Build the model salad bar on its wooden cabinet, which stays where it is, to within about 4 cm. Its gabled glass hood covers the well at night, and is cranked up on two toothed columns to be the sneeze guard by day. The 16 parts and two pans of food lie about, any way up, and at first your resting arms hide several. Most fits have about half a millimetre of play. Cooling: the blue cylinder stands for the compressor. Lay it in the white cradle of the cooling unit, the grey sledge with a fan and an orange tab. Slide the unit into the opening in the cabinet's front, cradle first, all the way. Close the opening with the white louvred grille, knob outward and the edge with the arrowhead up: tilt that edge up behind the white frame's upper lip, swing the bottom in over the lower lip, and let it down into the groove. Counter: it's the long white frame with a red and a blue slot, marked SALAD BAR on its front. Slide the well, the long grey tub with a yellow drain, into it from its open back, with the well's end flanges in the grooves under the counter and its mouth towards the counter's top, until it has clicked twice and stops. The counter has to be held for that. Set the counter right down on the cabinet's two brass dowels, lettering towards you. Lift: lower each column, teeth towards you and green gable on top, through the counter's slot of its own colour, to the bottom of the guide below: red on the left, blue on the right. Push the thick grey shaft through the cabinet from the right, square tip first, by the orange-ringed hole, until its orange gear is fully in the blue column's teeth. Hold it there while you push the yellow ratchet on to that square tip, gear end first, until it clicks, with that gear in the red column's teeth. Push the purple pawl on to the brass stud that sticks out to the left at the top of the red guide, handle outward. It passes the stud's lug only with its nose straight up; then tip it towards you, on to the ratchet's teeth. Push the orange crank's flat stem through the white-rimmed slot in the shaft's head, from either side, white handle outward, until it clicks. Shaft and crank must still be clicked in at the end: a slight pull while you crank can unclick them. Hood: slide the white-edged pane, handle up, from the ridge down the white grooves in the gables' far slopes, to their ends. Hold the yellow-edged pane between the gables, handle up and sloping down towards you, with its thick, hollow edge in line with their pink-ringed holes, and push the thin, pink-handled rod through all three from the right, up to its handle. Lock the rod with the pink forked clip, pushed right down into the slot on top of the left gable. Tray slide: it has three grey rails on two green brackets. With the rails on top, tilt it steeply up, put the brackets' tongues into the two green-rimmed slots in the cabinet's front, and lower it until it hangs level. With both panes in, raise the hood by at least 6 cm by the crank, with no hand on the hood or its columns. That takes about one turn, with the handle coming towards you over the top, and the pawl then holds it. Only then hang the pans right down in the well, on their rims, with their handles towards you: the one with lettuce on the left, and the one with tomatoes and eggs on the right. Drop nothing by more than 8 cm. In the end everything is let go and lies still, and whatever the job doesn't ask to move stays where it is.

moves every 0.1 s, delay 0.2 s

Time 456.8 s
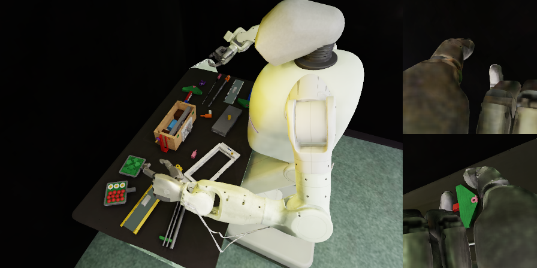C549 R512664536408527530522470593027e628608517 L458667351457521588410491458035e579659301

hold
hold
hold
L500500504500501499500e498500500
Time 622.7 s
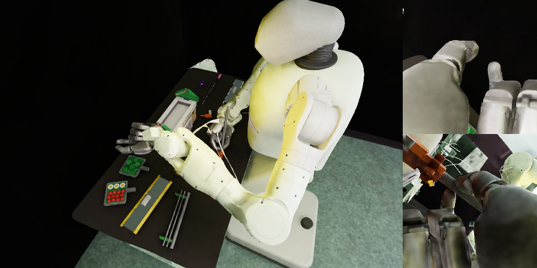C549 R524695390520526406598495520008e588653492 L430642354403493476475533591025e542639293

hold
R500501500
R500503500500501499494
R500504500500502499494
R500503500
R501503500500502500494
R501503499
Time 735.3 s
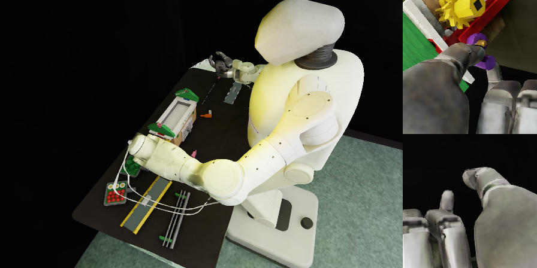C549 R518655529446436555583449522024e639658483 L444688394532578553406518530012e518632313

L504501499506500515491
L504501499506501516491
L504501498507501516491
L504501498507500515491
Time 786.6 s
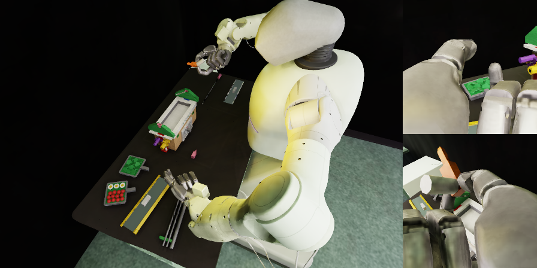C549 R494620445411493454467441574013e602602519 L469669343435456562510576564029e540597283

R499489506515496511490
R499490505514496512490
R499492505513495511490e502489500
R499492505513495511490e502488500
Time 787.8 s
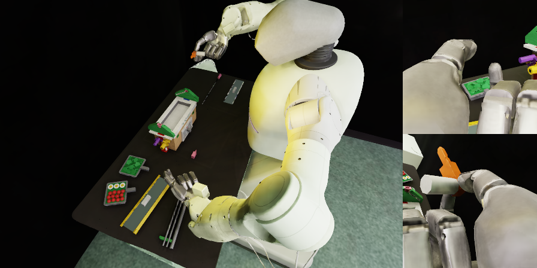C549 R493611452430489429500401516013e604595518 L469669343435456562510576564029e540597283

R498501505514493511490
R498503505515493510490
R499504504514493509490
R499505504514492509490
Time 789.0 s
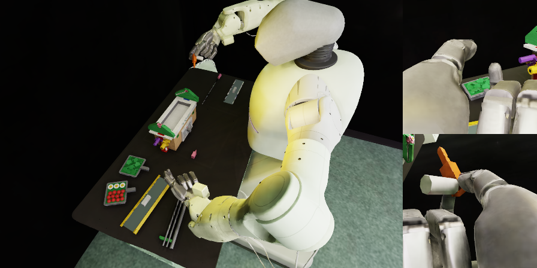C549 R492620459457517411544418463013e604587517 L469669343435456562510576564029e540597283

R499508503509495505490
R499508502508495504490
R499511503511494505490
R500511502510495505490
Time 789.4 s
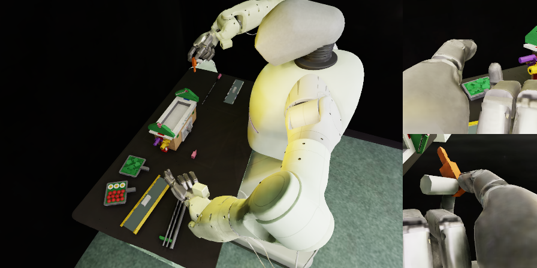C549 R492625460463528411555430455013e602584516 L469669343435456562510576564029e540597283

R500511502509495504490
R499513503510494504490e494491496
R499513503510494505490e494491496
R500511502509495505490
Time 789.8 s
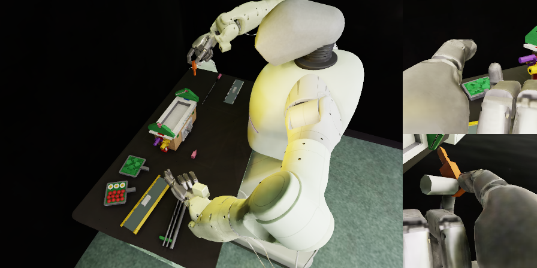C549 R492630462468539414563441450013e601583516 L469669343435456562510576564029e540597283

R500513503509495504490
R499513503510495504490
R499509501506497502490
R499509501506497502490
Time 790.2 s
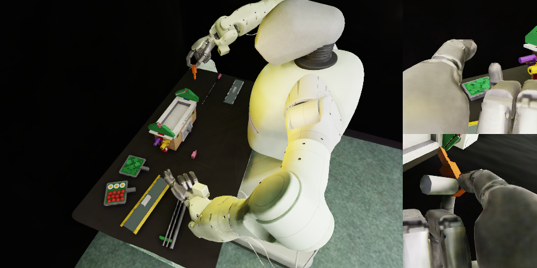C549 R492636463472550418571453447013e599581515 L469669343435456562510576564029e540597283

R499512502508495503490
R500513502508495504490
R500511502507496503490
R499511502507497502490
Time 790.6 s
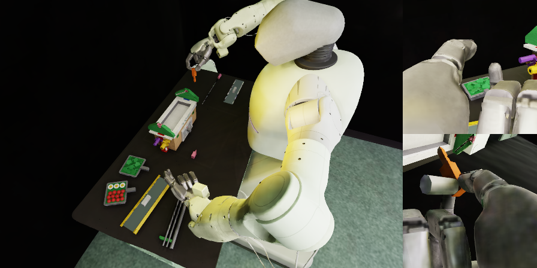C549 R491641464474557422576462447013e597581514 L469669343435456562510576564029e540597283

R499513502508497503490
R500514502508496503490
R500514502508496503490
R499513502507496503490
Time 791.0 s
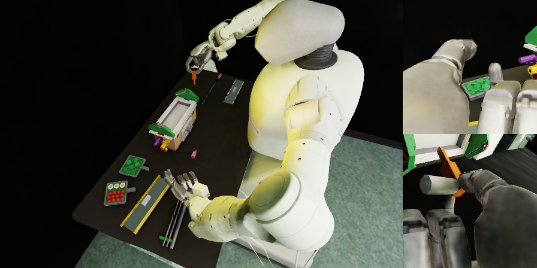C549 R491646466475565428580471447013e595580514 L469669343435456562510576564029e540597283

R499513501507496502490
R500514501507497502490
R500514502506497502490
R500511501505497502490
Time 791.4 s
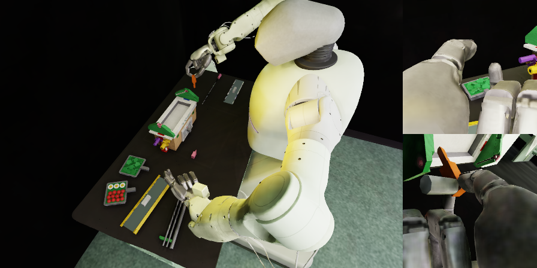C549 R491652467476571434584480449013e592580513 L469669343435456562510576564029e540597283

R499510501505498502490
R500512501505498501490
R500513501505497501490
R500512501505497501490
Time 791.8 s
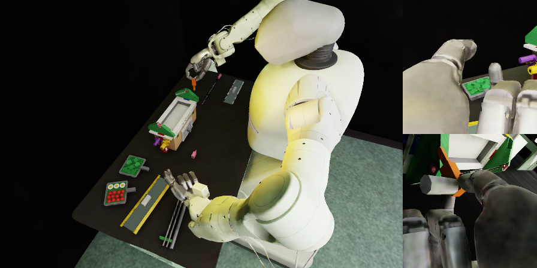C549 R491657468477576439586487450013e590581512 L469669343435456562510576564029e540597283

R500511500504498501490
R499510500503499502490
R499508501503499501490
R500507501503498500490
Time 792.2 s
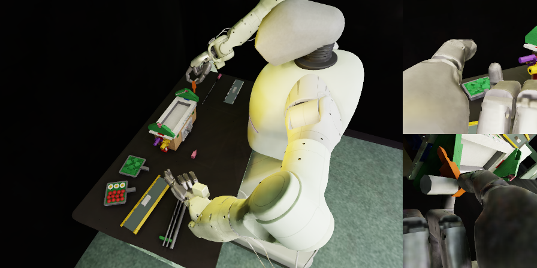C549 R491662468477579444587491452013e588581511 L469669343435456562510576564029e540597283

R500507500503498501490
R500506500
R500506500502499501490
R500505500
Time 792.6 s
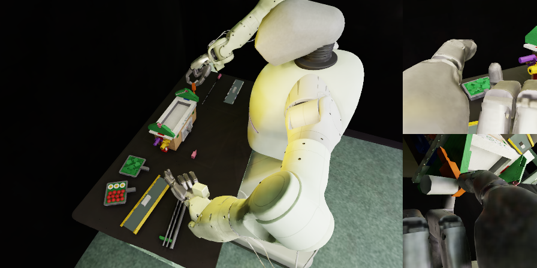C549 R491665469477581446588494454013e586582511 L469669343435456562510576564029e540597283

R500505500502499500490
R500504500
R500504500502499501490
R500504501
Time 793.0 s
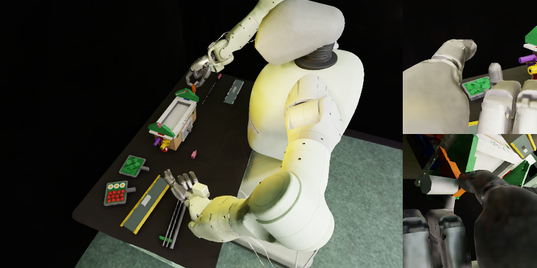C549 R491667469477582448589496455013e585582511 L469669343435456562510576564029e540597283

R500503500502499500490
R500503500
R500503500
R500503500501499501490
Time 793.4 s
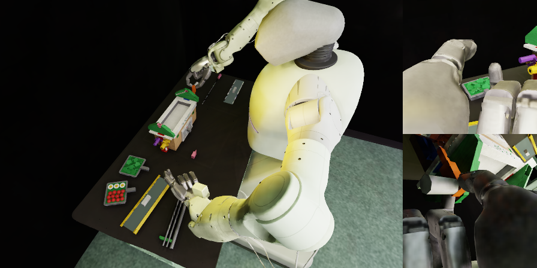C549 R491669469477584450589498455013e584582510 L469669343435456562510576564029e540597283

R499503500
R500504500502499501490
R500503499
R500503500
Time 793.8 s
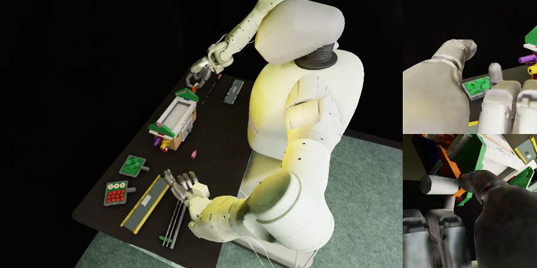C549 R491670470477584451590499456013e583583510 L469669343435456562510576564029e540597283

R500503500501500500490
hold
hold
hold
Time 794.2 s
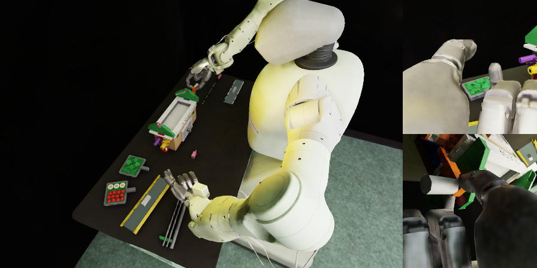C549 R491671470477585452590500456013e582583510 L469669343435456562510576564029e540597283

hold
R500502500
R499503500
R499503500
R500503500
R500502500
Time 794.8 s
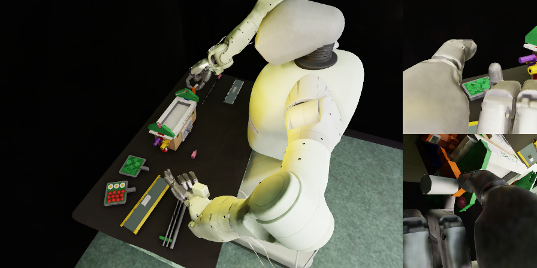C549 R490672470477585453590500456013e582583510 L469669343435456562510576564029e540597283

R500502500
R500503500
R500504500500499500490
R500503499
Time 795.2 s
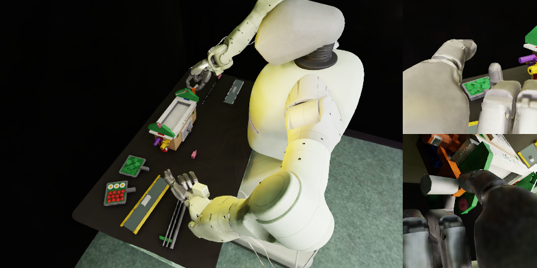C549 R490673470477585453590500456013e581584510 L469669343435456562510576564029e540597283

R500502499
hold
hold
hold
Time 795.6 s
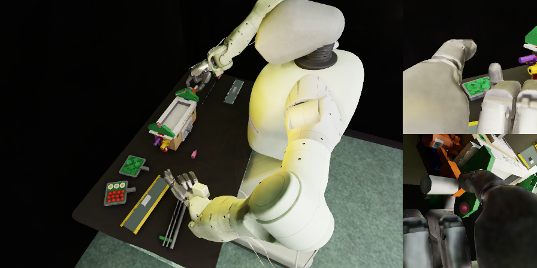C549 R490675470477585453590500457013e581584509 L469669343435456562510576564029e540597283

hold
R499501500
R499503500
R500503500
R500503500
R500502500
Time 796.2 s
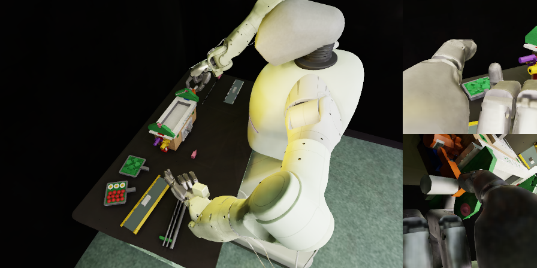C549 R490675470477585453590500457013e580585509 L469669343435456562510576564029e540597283

R500502500
R500503500
R500504500
R500503500
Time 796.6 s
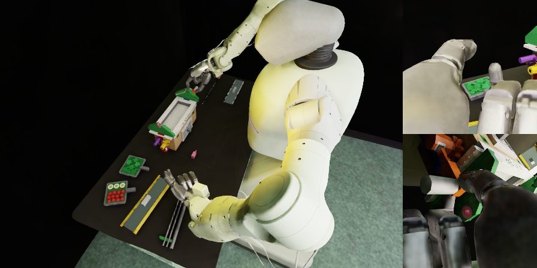C549 R490676470477585453590500457013e580585509 L469669343435456562510576564030e540597283

R500503500
R500503500
R500504499
R500503499
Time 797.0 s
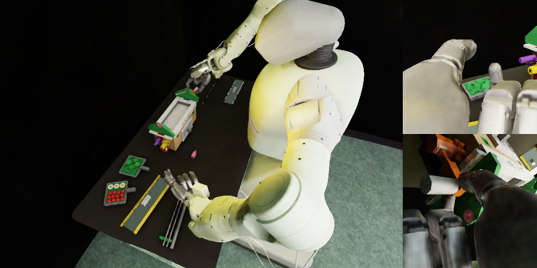C549 R490678470477585452590500457013e579586509 L469669343435456562510576564030e540597283

R500503500
R500503500
R500503500
R500504500
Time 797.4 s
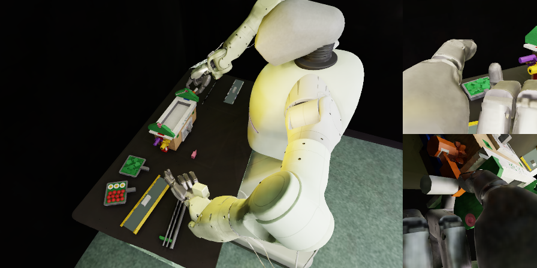C549 R490679470477585453590500457013e578587509 L469669343435456562510576564030e540597283

R500502500
R501502500
R500503500
R500504500
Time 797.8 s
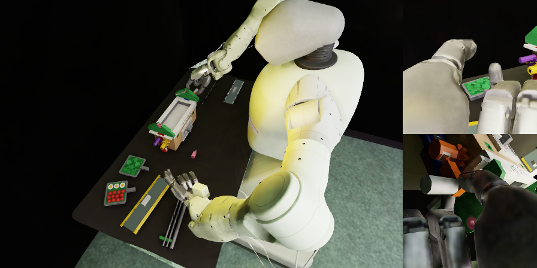C549 R490680470477585452590500457013e578587509 L469669343435456562510576564030e540597283

R500504500
R500502500
R500502500
R500503500
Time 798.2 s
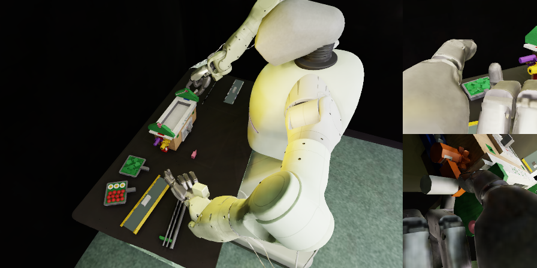C549 R490682470477585452590500457013e577588509 L469669343435456562510576564030e540597283

R500503500
R500503500
R500502500
R500502500
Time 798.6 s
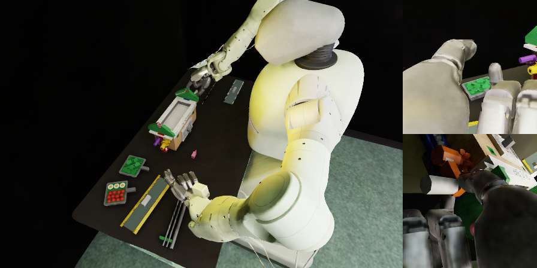C549 R490683470477585452590500457013e577589509 L469669343435456562510576564030e540597283

R500503499
R500503500
R500500500
R500500500
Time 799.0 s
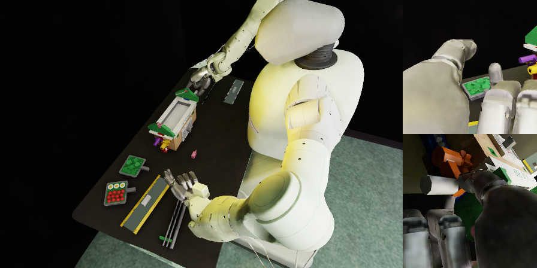C549 R490683469477585452590501457013e577589508 L469669343435456562510576564030e540597283

hold
hold
hold
hold
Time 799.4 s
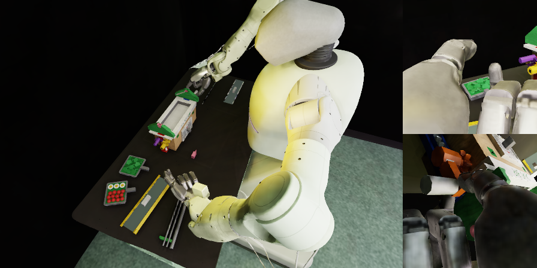C549 R490683469477585453590500457013e577589508 L469669343435456562510576564030e540597283

R500500500500500500514
R500500500500500501513
R500500500500500501510
hold
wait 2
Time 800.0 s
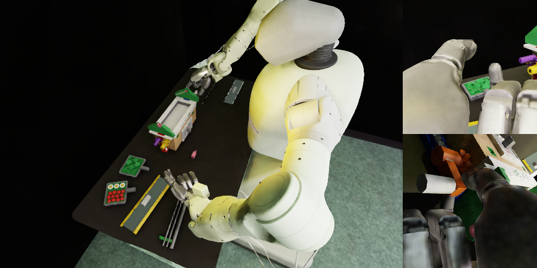C549 R490683469477585452590501457021e577589509 L469669343435456562510576564030e540597283

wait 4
R504489507
R508477514
R507470514
R505469511
R502465506
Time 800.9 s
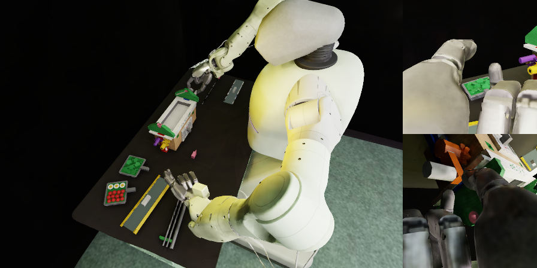C549 R492677473477585452590501457021e582585510 L469669343435456562510576564030e540597283

R500462502
R500478501
R500494500
hold
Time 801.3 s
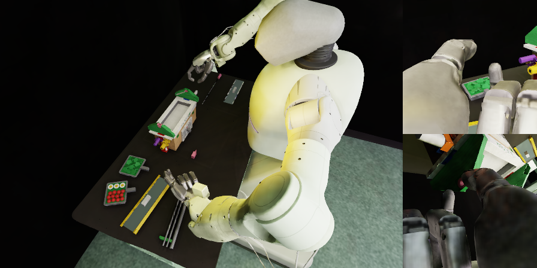C549 R493663475476585452590501457021e590580512 L469669343435456562510576564030e540597283

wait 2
R500501500499500500500e500502501
R500505502497499500500e502508503
R501511504495499502500e504517507
R504517508493499503500e508525509
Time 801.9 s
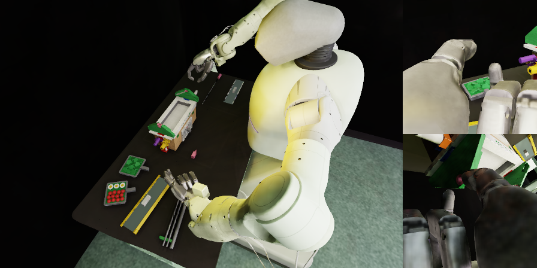C549 R493663475476584451590501457021e591581512 L469669343435456562510576564030e540597283

R507522514492499504500e513530511
R512527521492500504500e518534511
R520532529492502504500e523534509
R528536536494503503500e528532507
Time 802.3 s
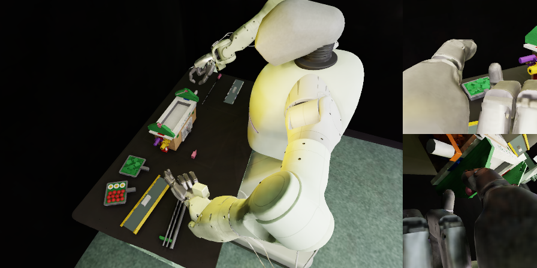C549 R495670479473577443591501459021e595591516 L469669343435456562510576564030e540597283

R537538543497503503500e533530505
R548540548499503502500e536525503
R558540551501503500500e538518500
R564536550503502498500e537511498
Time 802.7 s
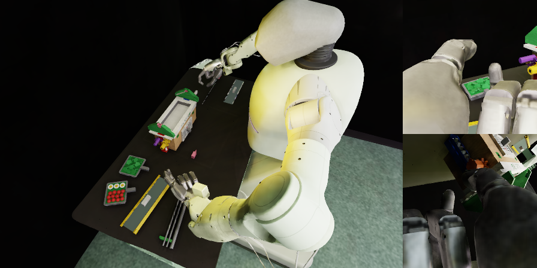C549 R508685496467572438590503456021e607604519 L469669343435456562510576564030e540597283

R568532547505502496500e535505497
R568526543506501495500e532500496
R564519537506500495500e526496496
R555513530505499496500e520494496
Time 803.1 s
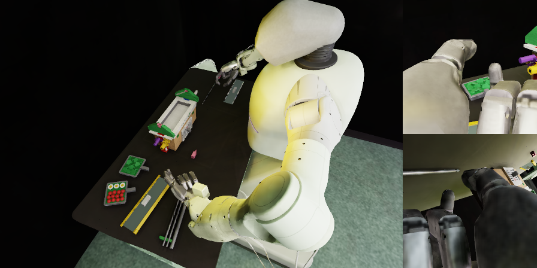C549 R535700516468576443589502454021e622608518 L469669343435456562510576564030e540597283

R541507522504499496500e514495497
R525504512503499497500e509496498
R510501504e503499499
hold
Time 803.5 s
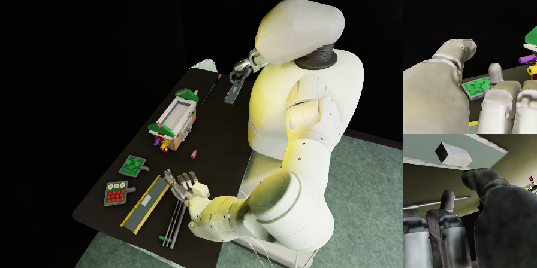C549 R555704528474581448589500455021e630607517 L469669343435456562510576564030e540597283

hold
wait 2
R499505498500500500507
R498508496500500500507
R498509495
